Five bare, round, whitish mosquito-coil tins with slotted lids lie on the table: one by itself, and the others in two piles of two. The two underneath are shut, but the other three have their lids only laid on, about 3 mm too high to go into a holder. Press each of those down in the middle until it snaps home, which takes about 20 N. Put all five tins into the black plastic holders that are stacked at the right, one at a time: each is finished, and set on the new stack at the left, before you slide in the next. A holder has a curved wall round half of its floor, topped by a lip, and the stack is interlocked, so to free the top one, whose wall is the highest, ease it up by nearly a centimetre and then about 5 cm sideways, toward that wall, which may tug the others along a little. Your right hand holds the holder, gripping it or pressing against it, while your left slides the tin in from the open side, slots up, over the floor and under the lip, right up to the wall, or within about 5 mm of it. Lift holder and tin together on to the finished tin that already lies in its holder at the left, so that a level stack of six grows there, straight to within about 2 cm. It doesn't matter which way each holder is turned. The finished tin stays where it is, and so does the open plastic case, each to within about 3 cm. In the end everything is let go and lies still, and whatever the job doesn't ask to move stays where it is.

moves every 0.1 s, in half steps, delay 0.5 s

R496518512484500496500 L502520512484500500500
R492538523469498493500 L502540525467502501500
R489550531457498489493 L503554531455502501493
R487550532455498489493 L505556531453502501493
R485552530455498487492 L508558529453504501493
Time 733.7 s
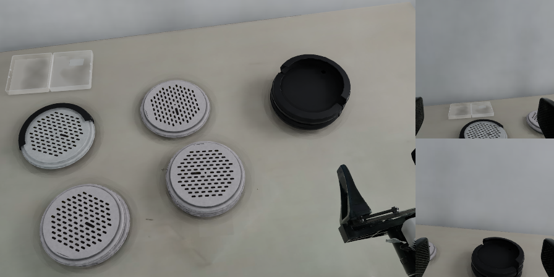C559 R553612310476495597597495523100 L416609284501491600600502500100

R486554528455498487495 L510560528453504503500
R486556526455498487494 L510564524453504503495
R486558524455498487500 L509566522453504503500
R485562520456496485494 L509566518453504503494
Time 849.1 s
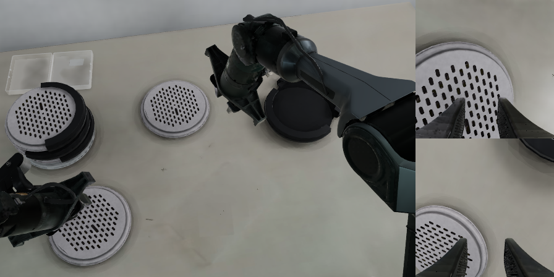C559 R509656364486597522552526418034 L438662311526589538577457548030

R575512471481532503500 L474506474495516479500
R570510468481532503500 L480506473498516475500
R562508467483530505500 L484506471500514476500
R554508468485526506500 L490504474500512476500
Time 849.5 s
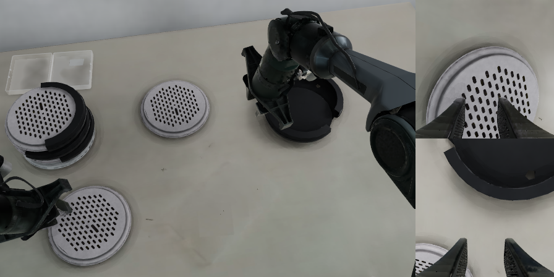C559 R524657362489598516536519409034 L430664308532590531579457543030

R538506476487520504500 L497502477499508480500
R530506478487516504500 L502504476499506478500
R524506477489514504500 L504506476499506478500
R522506477489514504500 L504506476499504478500
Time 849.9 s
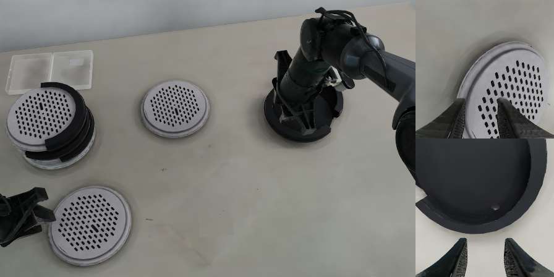C559 R536658359491599512520513403034 L424665305543586528578449536030

R519506479489514504500 L508504477497504479500
R515506482491512503500 L509502479497502481500
R513506482491510503500 L511502479497502479500
R513506482491510503500 L509502479499502478500
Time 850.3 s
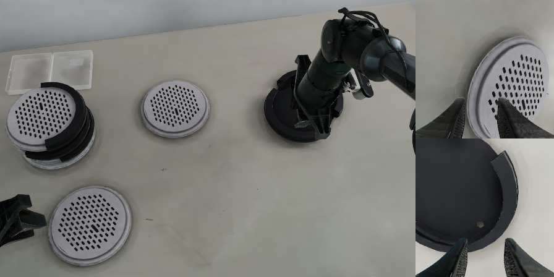C559 R542658356491599509511510401034 L421666303551581528575442531030

R515504482491510503500 L509502479500502476500
R513504484491510503500 L511500481499500480500
R508504487491508503500 L515498484498500484500
R504504488493506503500 L516496488498500488500
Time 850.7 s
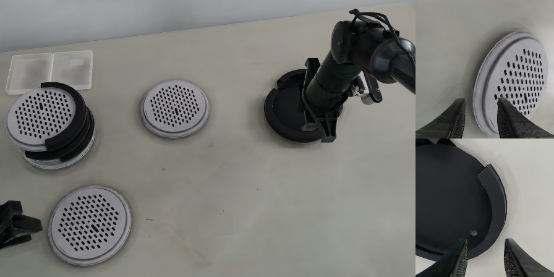C559 R544658355491599508506508401034 L420666302556578528573438529030

R502504488493504503500 L516496488496500489500
R500504490493504503500 L516496488496498489500
R500504490493504503500 L516496488496498489500
R499504492493502503500 L511498492496498489500
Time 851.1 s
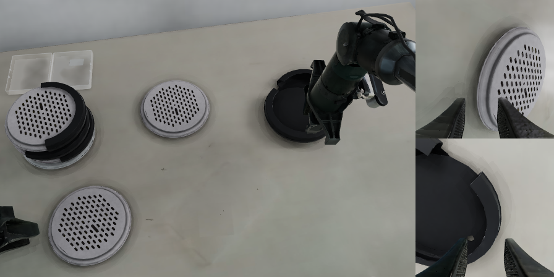C559 R546658354491599507503507400034 L419667300560574529569433528030

R499504494 L507498497497500493500
R501504496
hold
hold
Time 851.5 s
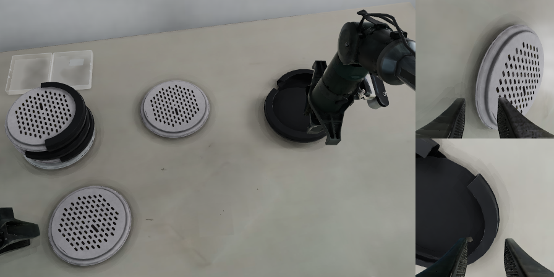C559 R547658353491599506502506400034 L421667299562573528568432528030

hold
hold
hold
hold
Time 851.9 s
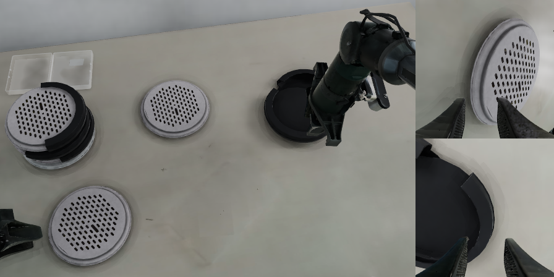C559 R547658352490599504500504400034 L422666299564571528565430529030

hold
hold
hold
hold
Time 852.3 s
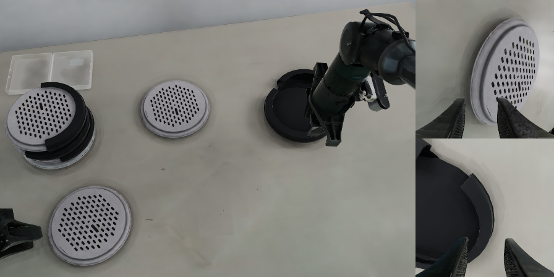C559 R547659352490599504500504400034 L422666299564571528565430529030

R492524501500510500500 L511518506500500500491
R486548502500520500500 L524536514500500500491
R484562502500522500500 L528542516
R483560503502516500500 L526542516
R487548504504508501500 L523532512
R489536504 L521524509
R491520505504502501466 L514516504501498504479
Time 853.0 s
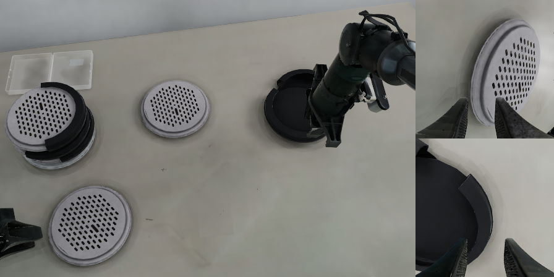C559 R547662352490599503497503400034 L423668300565571527564429529022

R491510503502502500466 L504512499499498504479
R492504501502502500481 L499512494497498504481
R492502501502502500482 L497512493497500506481
R494502501502500500482 L497512493497500506481
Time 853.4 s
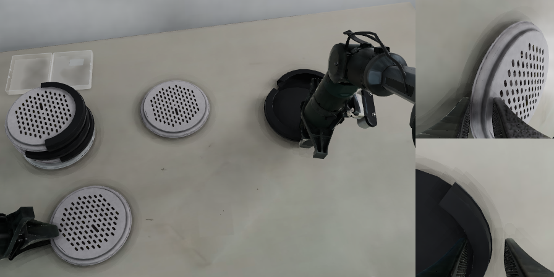C559 R545671352490599504491503400034 L427673303565570528564429529021

R490496498 L497502493
R490490497500500500490 L497490493
R477490480 L497472495
R465490466 L497456495
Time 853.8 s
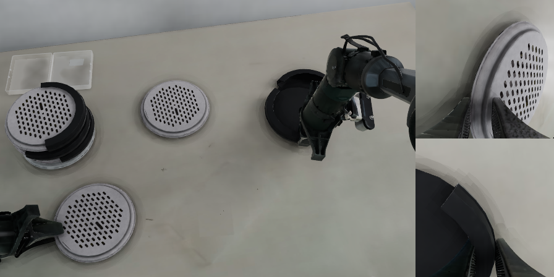C559 R545671352490599504491503400019 L428673303566570529564428528020

R458490457 L496442497
R459490461 L498438498
R468490471 L502444500
R477460480 L504438503
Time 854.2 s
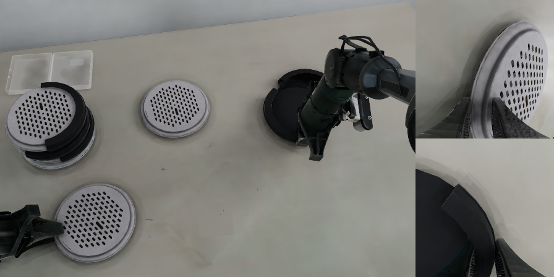C559 R544671351490599504490503401019 L428672303565571528564429529020

R482432487 L504428503
R489440494 L504440503
R496462497 L504460501
R501478504 L504476501
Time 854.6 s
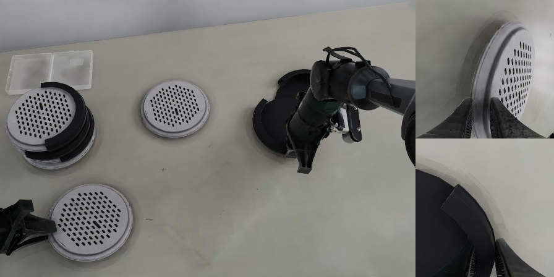C559 R537671344491600502491501400019 L428665302563573527566431531017

R503484507 L504480503
R503484509 L503480505507500497490
R503484509 L501482504507500497490
R501486506 L501486504
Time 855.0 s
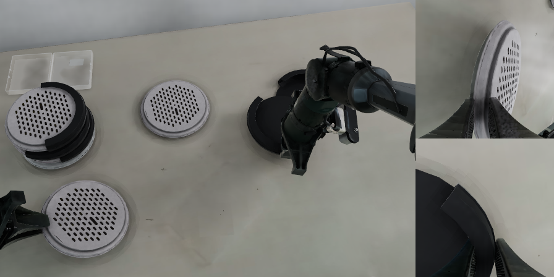C559 R534665341490599503489502401019 L428658302563573527566432531015

R501490504 L501490504
R500496502 L499494504
L499496504
hold
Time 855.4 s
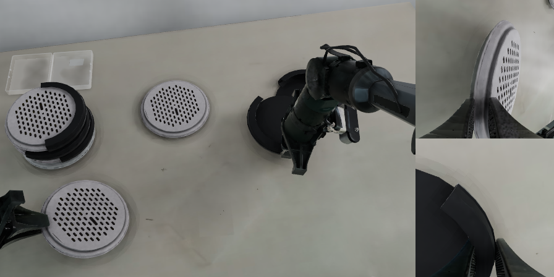C559 R535664342490599504490502401019 L428657302563572527566431530015

hold
hold
hold
hold
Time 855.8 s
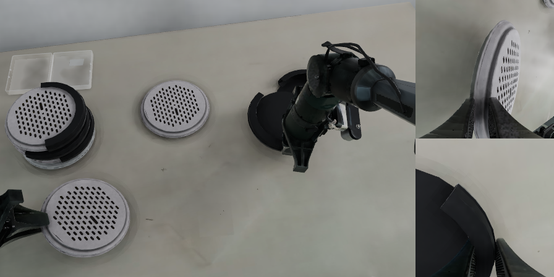C559 R535663342490599505490504401019 L428656302564572528566430529015

hold
R498500498500484502490 L504502501500502500490
R499500494500468500490 L508502503
R497500491500454500490 L514502504500506500490
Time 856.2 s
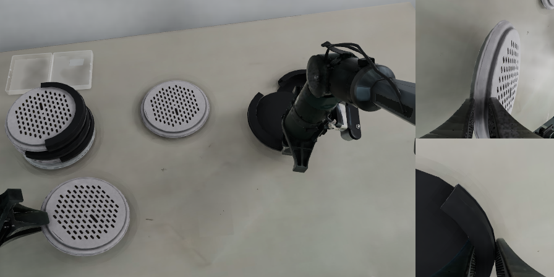C559 R535663342490599505490504401019 L428656303564571529565430529014

R496500489498450500490 L517502507498506500490
R494502489498450500490 L523504506498508498490
R494502489498450502490 L525506506498508498490
R494504487498450502490 L529508507496508497490
R492506487498450502490 L531508507496510497490
R492506487498450500490 L533510507496510497490
